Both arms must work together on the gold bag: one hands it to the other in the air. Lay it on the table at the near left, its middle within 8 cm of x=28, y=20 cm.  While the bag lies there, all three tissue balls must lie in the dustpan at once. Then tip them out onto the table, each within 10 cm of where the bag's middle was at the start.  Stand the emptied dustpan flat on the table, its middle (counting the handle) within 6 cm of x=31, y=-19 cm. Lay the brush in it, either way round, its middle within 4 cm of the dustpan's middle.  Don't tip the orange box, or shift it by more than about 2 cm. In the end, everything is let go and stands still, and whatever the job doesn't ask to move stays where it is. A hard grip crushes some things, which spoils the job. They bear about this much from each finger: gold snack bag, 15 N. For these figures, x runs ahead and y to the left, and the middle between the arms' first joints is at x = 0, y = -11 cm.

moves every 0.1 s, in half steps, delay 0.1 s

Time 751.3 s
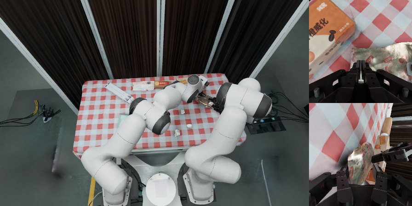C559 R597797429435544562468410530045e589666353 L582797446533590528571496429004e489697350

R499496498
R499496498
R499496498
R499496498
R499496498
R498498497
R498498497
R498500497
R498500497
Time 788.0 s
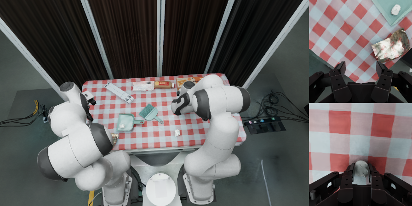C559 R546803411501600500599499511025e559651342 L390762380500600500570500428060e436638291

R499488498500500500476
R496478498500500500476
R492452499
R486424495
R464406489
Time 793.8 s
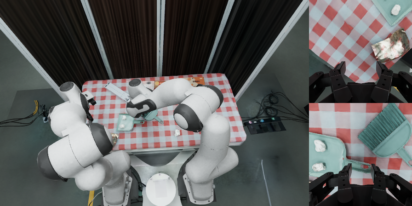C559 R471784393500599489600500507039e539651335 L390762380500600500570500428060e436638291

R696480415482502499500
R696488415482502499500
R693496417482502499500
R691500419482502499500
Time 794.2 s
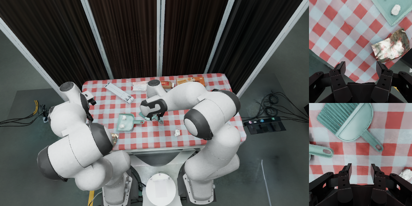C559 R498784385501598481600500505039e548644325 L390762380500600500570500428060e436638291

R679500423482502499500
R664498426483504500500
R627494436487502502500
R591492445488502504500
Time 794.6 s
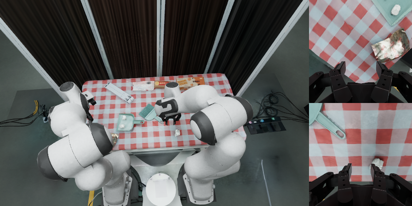C559 R524786378502596473600498503039e553641319 L390762380500600500570500428060e436638291

R552488456492500503500
R525486464495500504500
R512486469
R507486470
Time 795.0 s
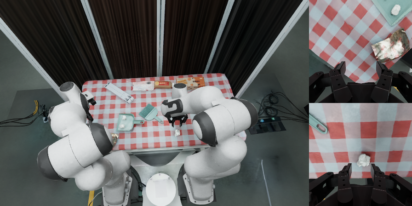C559 R532787376502596471600498502039e555640317 L390762380500600500570500428060e436638291

R509486471
R509486471
R508486474
R507488482
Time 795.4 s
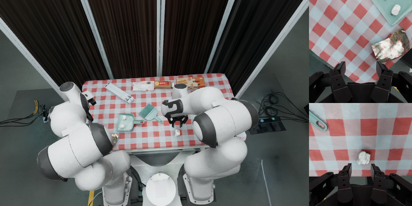C559 R532786374501595470600499502039e555640315 L390762380500600500570500428060e436638291

R503492490
R500498497
hold
R497504502
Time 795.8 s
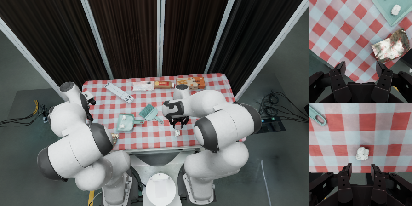C559 R533784372501595470600500503039e555639311 L390762380500600500570500428060e436638291

R498506504
R498504504
R498504504
R498504504
R498504504
R498504504
R498504504
R498504504
R496504505
R498502504
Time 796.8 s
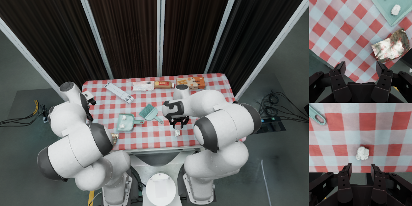C559 R533785372501595469600500503039e555639312 L390762380500600500570500428060e436638291

R498500504
hold
hold
hold
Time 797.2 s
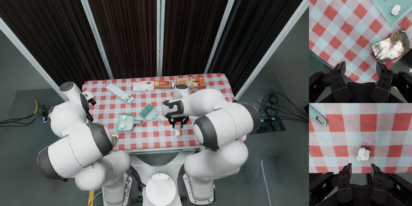C559 R533785372501595469600500503039e555639313 L390762380500600500570500428060e436638291

hold
hold
R502508499499500498521
R502516499499500498521
R504538499499500498521
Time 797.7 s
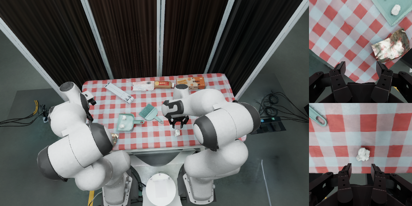C559 R533785372501595469600500503046e555639313 L390762380500600500570500428060e436638291

R504558499499500498508
R506574498
R508584494
R508576491
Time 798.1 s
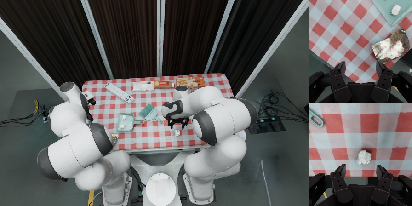C559 R532791372500595468600501502060e555641319 L390762380500600500570500428060e436638291

R512566489
R511548492
R512534493
R513522498505498496500
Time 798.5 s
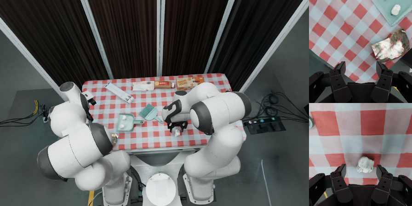C559 R532800370499594467600502501060e554644328 L390762380500600500570500428060e436638291

R512514499505498496500
R513510500505498496500
R513506500504496495500
R513506500504496495500
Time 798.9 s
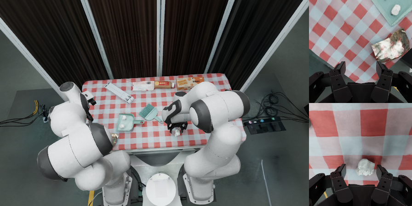C559 R532802369498594467600502501060e554645330 L390762380500600500570500428060e436638291

R513506500504496495500
R512506499504498495500
R509506498
R506504498
R503502498
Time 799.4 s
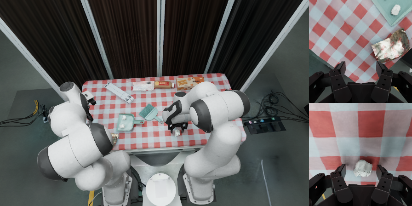C559 R533803370500595468600501503060e554645331 L390762380500600500570500428060e436638291

hold
hold
hold
hold
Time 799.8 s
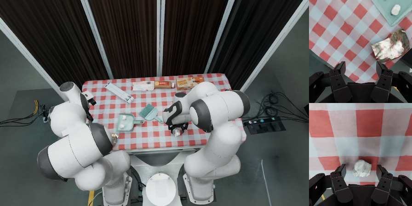C559 R534803370501595468600500502060e554645331 L390762380500600500570500428060e436638291

R499498498500498500460
R499498498500498500460
R499498498500498500460
R499496498500500500460
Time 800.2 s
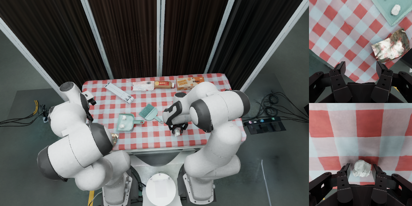C559 R534803370501595468600500502036e554645331 L390762380500600500570500428060e436638291

R499496498500500500472
R499496498500500500472
R497486500503500500472
R496476501
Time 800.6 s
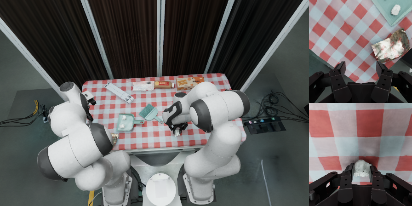C559 R534803370501595468600500502028e554645331 L390762380500600500570500428060e436638291

R491446502508500501490
R487420502511500502490
R461404504513502500490
R436398505516502501490
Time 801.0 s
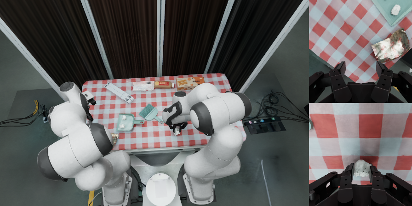C559 R533800371501596471600500504028e554644327 L390762380500600500570500428060e436638291

R391420511517502503490
R356446514515504504490
R330472519512504503490
R313490529511504504490
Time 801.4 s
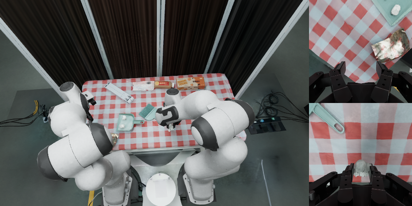C559 R519788374503598482600498504028e552640315 L390762380500600500570500428060e436638291

R305502542511504504490
R304514551511502504490
R303522553509502506490
R303524556508502504490
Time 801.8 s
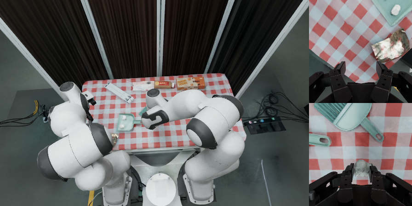C559 R492785378502600491600498504028e546642319 L390762380500600500570500428060e436638291

R304526555508504504490
R307524555510504503490
R334534551507502502490
R363544547504502499490
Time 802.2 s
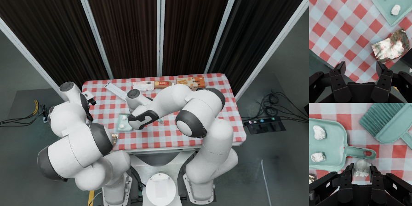C559 R464786383500600498600500504028e537649331 L390762380500600500570500428060e436638291

R409562538
R442572533
R466572528
R478566524
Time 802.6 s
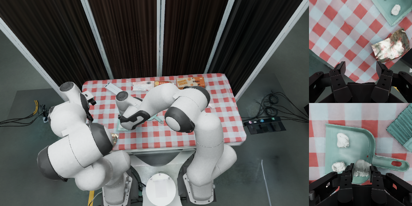C559 R450794386500600500600500504028e528657339 L390762380500600500570500428060e436638291

R481550521
R484536519
R485522516
R489516516
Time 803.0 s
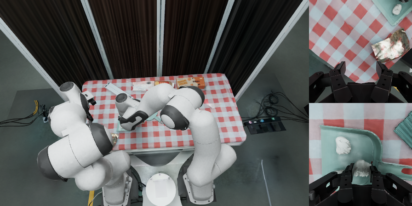C559 R449801387501600499600499504028e525662343 L390762380500600500570500428060e436638291

R490518513
R490516513
R490516513
R490516513
R490516513
R490516513
R493516510
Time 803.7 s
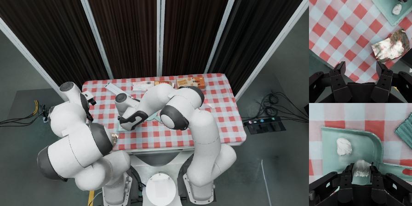C559 R448801388501600500600499503028e524662343 L390762380500600500570500428060e436638291

R496516508
R498516507
R498516507
R498516507
R498516507
R498516507
R496516505
R496516505
R496516505
R498516504
R498516504498502501514
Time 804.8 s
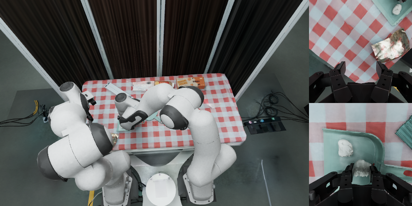C559 R448801388500600500600500503028e524663343 L390762380500600500570500428060e436638291

R498516504498502501514
R498506504498502501514
R498496504498500501508
R496462505
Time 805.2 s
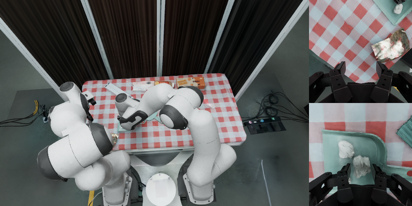C559 R448803388500600499600500503042e524663344 L390762380500600500570500428060e436638291

R498428507
R504402505500512500500
R515384497498522501500
R532386489494550502500
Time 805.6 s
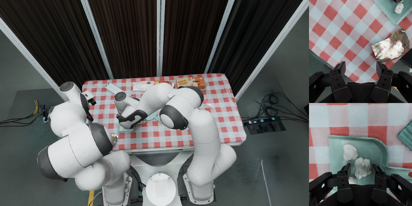C559 R446799390500600501600500500042e525662343 L390762380500600500570500428060e436638291

R544396482492574503500
R562414476491596504500
R573430474489610506500
R579446472488618507500
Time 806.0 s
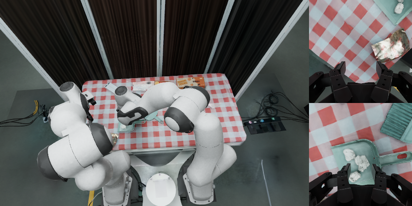C559 R448787392497600500593503464042e529656337 L390762380500600500570500428060e436638291

R578456475489622508500
R575468474492624509500
R574480473492626509500
R569488472492618509500
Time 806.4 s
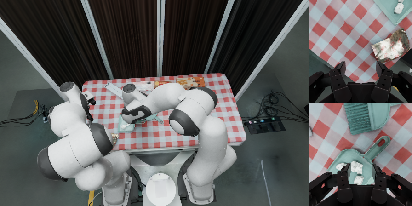C559 R457784391494600499554502416042e533651333 L390762380500600500570500428060e436638291

R563492471493608508500
R550488473495584506500
R538484474495562506500
R527478475496538505500
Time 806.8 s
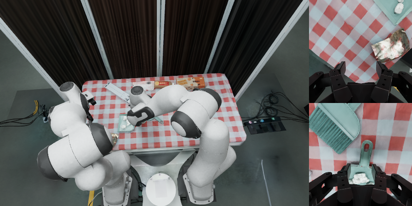C559 R465786391492600500509501400042e535649330 L390762380500600500570500428060e436638291

R518474477496520505500
R512474479498510504500
R510474480498506504500
R510476480498506504500
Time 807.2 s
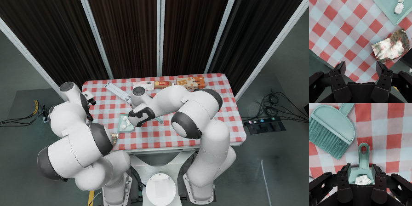C559 R466787390491600501495500400042e535649329 L390762380500600500570500428060e436638291

R510476480498504504500
R510476483
R508480487
R507486492
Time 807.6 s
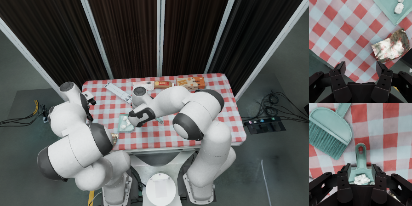C559 R467785389490600500492499400042e536648327 L390762380500600500570500428060e436638291

R503496498
hold
R498506504
R498508504
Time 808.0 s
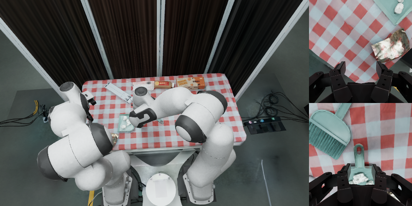C559 R468783387489599501493500400042e538646325 L390762380500600500570500428060e436638291

R498508504
R498508504
R498508504
R496506505
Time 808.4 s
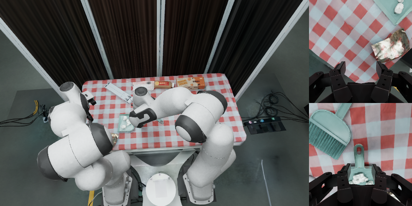C559 R468783387489599501493500400042e538646325 L390762380500600500570500428060e436638291

R496504505
R495502506
R495500506
R496498505
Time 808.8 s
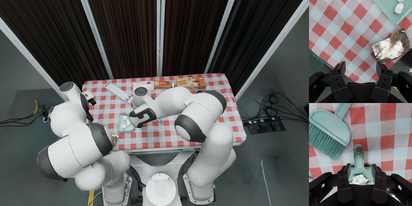C559 R468784387490599500493500400042e537646325 L390762380500600500570500428060e436638291

hold
hold
hold
hold
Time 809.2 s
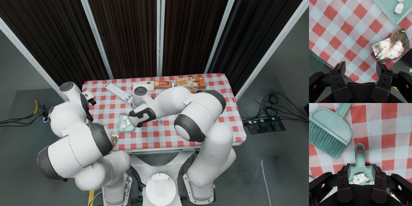C559 R468784388490599500493499400042e537647326 L390762380500600500570500428060e436638291

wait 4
R500508500500500500518
R500514500500500500518
R500534503500498500517
R499550506
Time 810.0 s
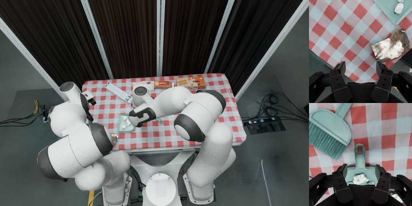C559 R468784388490599500493499400058e537647326 L390762380500600500570500428060e436638291

R496564508
R491572512
R490568513
R490558513
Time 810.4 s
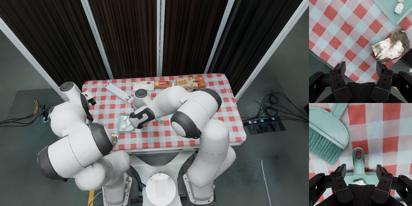C559 R468792387490600498494498400060e534650330 L390762380500600500570500428060e436638291

R490544513
R491530512506498501500
R493518510507498502500
R493512510507498502500
